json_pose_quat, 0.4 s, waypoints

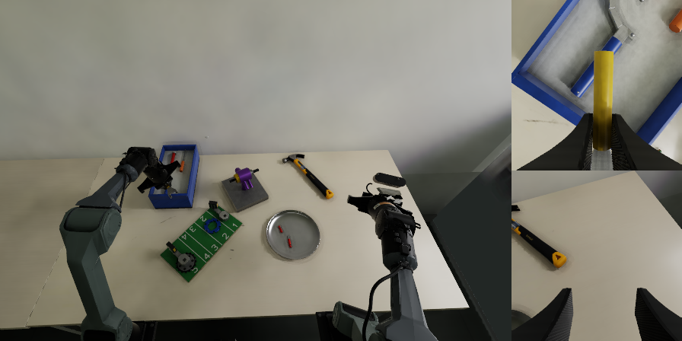R 288 -420 265, 71 -28 -65, -37 -93 -1, 47. L 470 259 136, 25 -2 -97, 59 -79 16, 13. Camera -111 -55 895, 64 -2 -77, -4 -100 0
{"right": {"position": [0.288, -0.420, 0.265], "rotation": [0.076, 0.892, -0.172, 0.411], "gripper": 0.047}, "left": {"position": [0.470, 0.259, 0.136], "rotation": [0.048, 0.939, 0.322, 0.115], "gripper": 0.013}}

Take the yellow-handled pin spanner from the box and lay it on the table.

{"left": {"position": [0.433, 0.282, 0.148], "rotation": [0.082, 0.835, 0.539, 0.080], "gripper": 0.009}}
